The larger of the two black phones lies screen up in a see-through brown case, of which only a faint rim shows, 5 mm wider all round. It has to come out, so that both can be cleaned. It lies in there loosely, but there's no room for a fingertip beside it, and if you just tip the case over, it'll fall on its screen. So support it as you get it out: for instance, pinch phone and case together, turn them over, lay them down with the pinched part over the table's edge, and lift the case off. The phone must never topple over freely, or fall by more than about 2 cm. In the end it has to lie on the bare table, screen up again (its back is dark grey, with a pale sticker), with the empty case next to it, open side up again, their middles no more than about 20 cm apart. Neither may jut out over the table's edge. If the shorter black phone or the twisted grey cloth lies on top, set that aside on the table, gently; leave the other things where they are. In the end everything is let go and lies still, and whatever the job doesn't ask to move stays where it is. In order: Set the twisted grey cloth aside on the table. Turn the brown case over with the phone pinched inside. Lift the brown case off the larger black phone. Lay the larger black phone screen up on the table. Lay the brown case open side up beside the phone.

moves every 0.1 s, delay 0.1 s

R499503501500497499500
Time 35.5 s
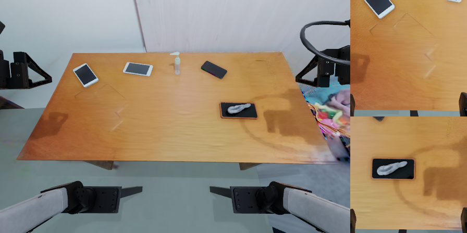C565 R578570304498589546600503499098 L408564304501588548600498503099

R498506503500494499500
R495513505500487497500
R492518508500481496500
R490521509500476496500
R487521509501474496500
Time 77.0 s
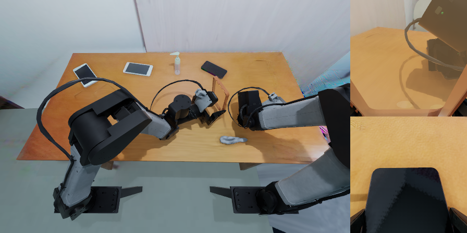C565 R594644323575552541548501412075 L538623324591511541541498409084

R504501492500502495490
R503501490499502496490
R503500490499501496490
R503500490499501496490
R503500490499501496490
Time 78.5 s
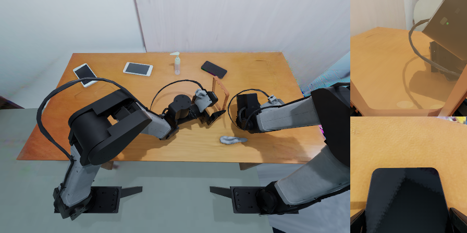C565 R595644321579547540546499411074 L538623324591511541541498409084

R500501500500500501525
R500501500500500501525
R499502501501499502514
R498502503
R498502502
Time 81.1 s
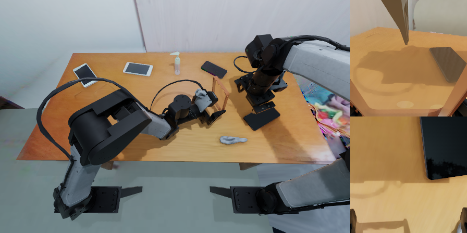C565 R560621323509599506533502405097 L538623324591511541541498409084

R470487513495505524500
R472487513495505523500
R478487512498504518500
R482488511499504515500
R485488510499504512500
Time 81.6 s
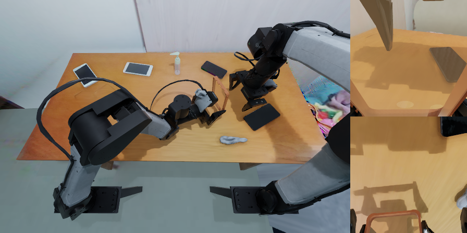C565 R550618324483598494529499404097 L538623324591511541541498409084

R487489511499503511500
R489490511499503510500
R492490510500503508500
R492490510501503508500
R492489510500502507500
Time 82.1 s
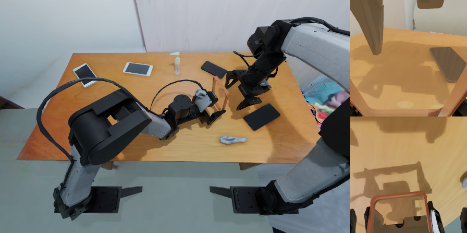C565 R545617324470595489527498404097 L538623324591511541541498409084

R494490509500502506500
R497492510502502504500
R500493509503502502500
R502493509503501500500
R503493509503501500500
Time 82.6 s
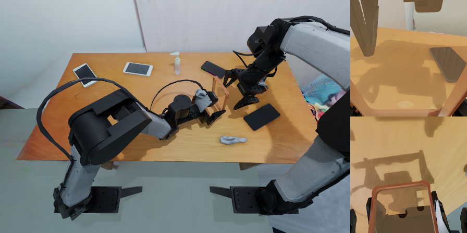C565 R543616324465593487526496404097 L538623324591511541541498409084

R503493509503501499500
R503495506503501499500
R502497503
R502499502
R502499502
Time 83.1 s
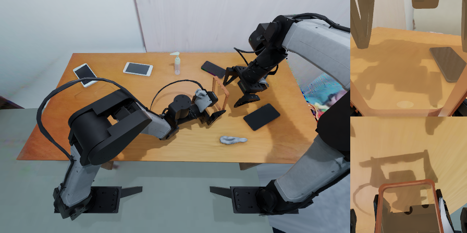C565 R543614326464593490526499403097 L538623324591511541541498409084

R502499502
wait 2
R496499499500499499500
R492500497500497499500
R484500495501495499500
R479501493501493498500
R477501491500492498500
R482501492500493499500
R486501494500495499500
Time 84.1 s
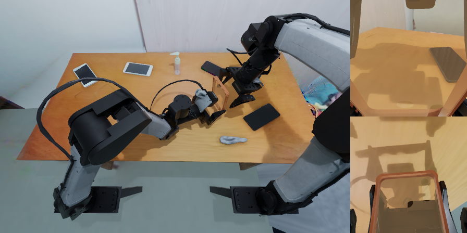C565 R537614324466593487533499406097 L538623324591511541541498409084

R488501494500496499500
R488501494500496499500
R489501494500496499500
R489501495500496499500
R489501495500496499500
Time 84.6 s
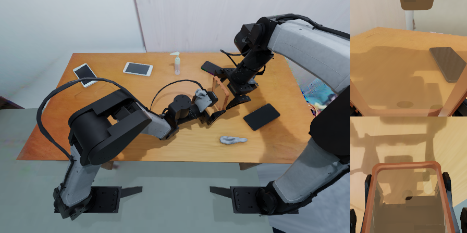C565 R534614323467593486536499407097 L538623324591511541541498409084

R491501495500497499500
R494501497
R496501497
R497501498
R497501497
R497501498
R497500498
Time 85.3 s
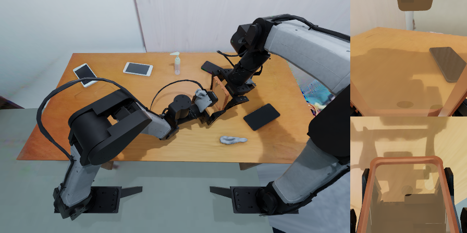C565 R532614322468593485539499408097 L538623324591511541541498409084

R498500498
hold
hold
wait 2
R500500499500500500495 L500500500500500500505
R500500499500500500495
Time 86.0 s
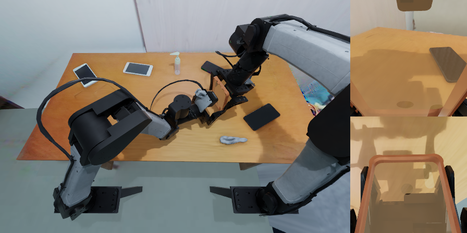C565 R531614322468594485539499408096 L538623324591511541541498409084

R500500499500500500490
R500500499500500500490
R499500499500500501490
R499500499500500501490
R500500498500500501490
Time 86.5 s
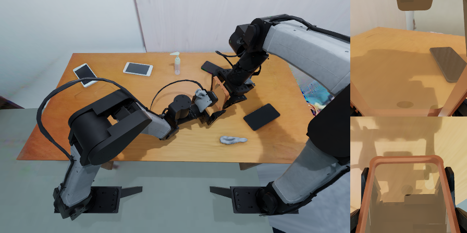C565 R532615322469594485539499408084 L537623324591511541541498409084

R500500498500500500495
R500499499500500500495
R500499499500500500495 L501499501500500500515
R500499499500500500505 L501499501500500500515
L501499501500500500509
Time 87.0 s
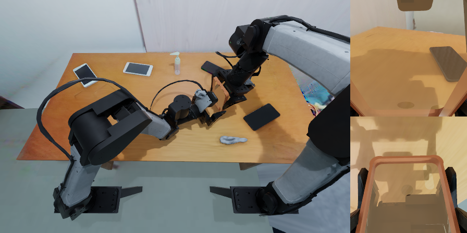C565 R532615322469594485539499408084 L537624324591511541541498409094

R500498501 L501499500
R500498501 L501499501
R500498501 L501499500
R504496502501501500500 L501498501
R509495504501503500500 L500499501
R519492508503506500500 L500498500
R527491512505508499500 L500497500
R532495514507507493500 L492493497500500501500
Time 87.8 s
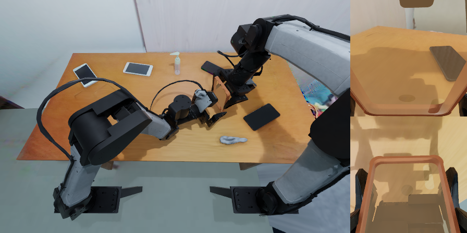C565 R534614323468594487537500407084 L537624324591511541541498409098

R531502513507504488500 L483489493500500502500
R529509513507501483500 L471483488499500503500
R528513511507500481500 L465484484498501505500
R526512509506500482500 L466489486498501505500
R524509507506500481500 L465489487499501505500
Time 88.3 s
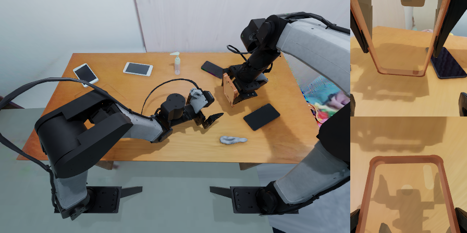C565 R544616328483599499534505406084 L529615318590514541541498409098

R523507509507499480500 L463492485498501506500
R522505508506499482500 L465494486498501506500
R524505509506499481500 L465490486498501506500
R525504509507499480500 L463491484498502506500
R523503509507499481500 L466492485498502505500
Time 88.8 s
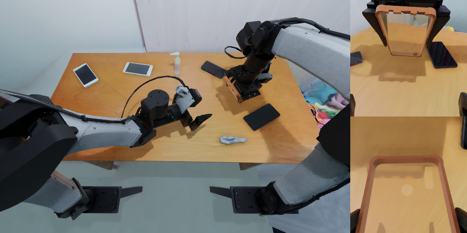C565 R551619331504600507536505407084 L516608313588523541542498409098

R524503508507499480500 L466490485499502505500
R525503510507498479500 L464493483498502506500
R523502508506499481500 L468495484498502505500
R526505509507498478500 L474495487499502504500
R529509511508498476500 L479501488498502504500
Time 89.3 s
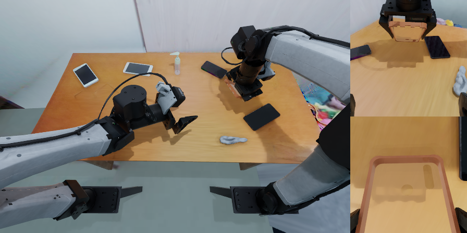C565 R557621335524596517539507408084 L503600308587527541542499409098

R532513510508497473500 L485507492498502503500
R534516510508497471500 L491510495498502502500
R534517509507497470500 L494515496498502503500
R534518508506497469500 L495516496497502503500
R534520508505498469500 L495515497497501503500
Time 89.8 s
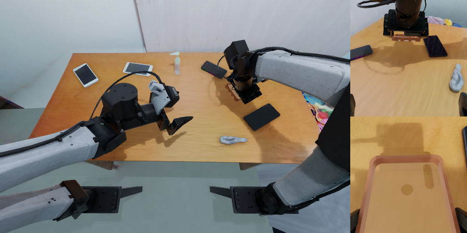C565 R567628341548581534543512411084 L501598306587528540542500409098

R535524506503498468500 L495514497497501502500
R527521500498499475500 L496512498
R524521496495499478500 L498508499
R520519500498499481500 L500504500
R518520499497500483500 L500503500
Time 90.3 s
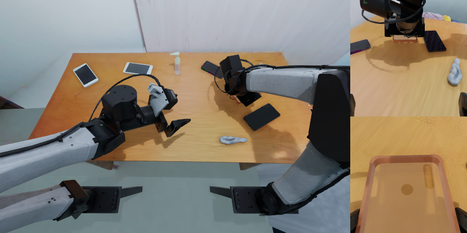C565 R574634346565563543548511413084 L499601306587530538541498409098

R515522494494500486500 L500503501
R512520495495501490500 L500503501
R510519495495501492500 L500503501
R509520495495501493500 L500502500
R508519495495501494500
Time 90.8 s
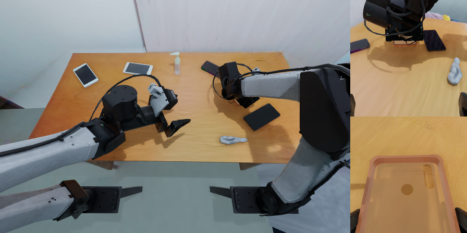C565 R577638346569559543548506413084 L499601306587530538541498409098

R508519495495501494500
R508519495496501494500
R508518494495501494500
R508516494495501494500
R507513495495501495500
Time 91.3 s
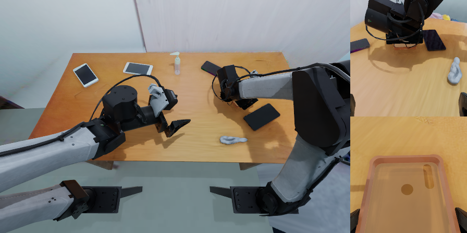C565 R577641346569558542548506413084 L499601306587530538541498409098

R507512495496501495500
R507511495496501495500
R507512495495501495500
R506509495496500496500
R505504497498500497500
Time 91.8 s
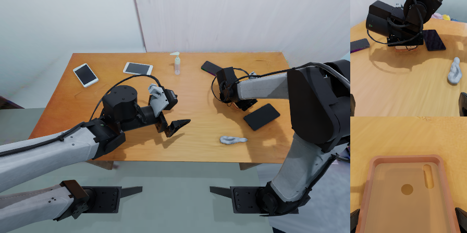C565 R578644345571558540548501413084 L499601306587530538541498409098

R503501499
hold
hold
hold
hold
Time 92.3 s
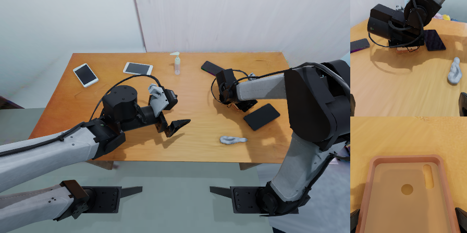C565 R578644344572556540549500413084 L499601306587530538541498409098

R500500500500500501515
R500500500500500500515
R500500500500500500509
hold
hold
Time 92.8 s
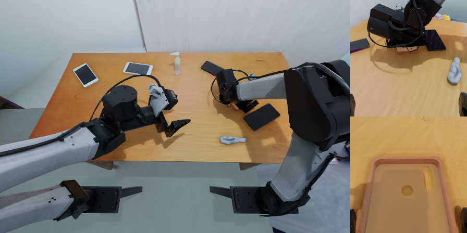C565 R578644344572556540549500413097 L499601306587530538541498409098

hold
R499493502502500501500
R499486503504500502500
R498468507509500503500
R497451511514500504500
R497431513519500505500
R497424512522500506500
R498435508518500505500
R499448505514500504500
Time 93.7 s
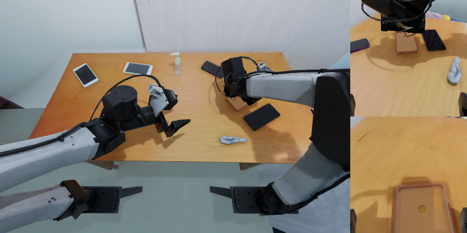C565 R577623349569551551548520415097 L499601306587530538541498409098

R499469502508500503500
R499480502506500502500
R499484501504500502500
R500485501504500501500
R500485502504500501500
R499485501504500501500
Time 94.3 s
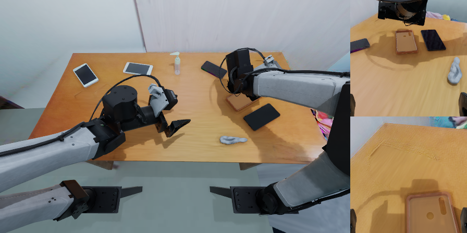C565 R577619349569549553548524416097 L499601306587530538541498409098

R500487501504500501500
R500491501
R500496501
hold
hold
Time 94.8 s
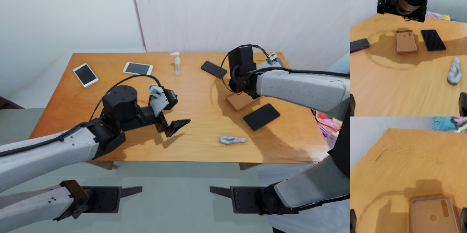C565 R577615349568548555548527416097 L499601306587530538541498409098

hold
hold
hold
hold
hold
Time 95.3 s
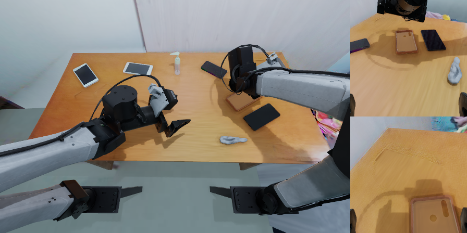C565 R577615349568548555548528417097 L499601306587530538541498409098

hold
hold
hold
hold
hold
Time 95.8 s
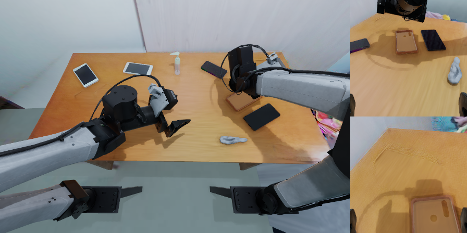C565 R577615350568548555548528417097 L499601306587530538541498409098

done
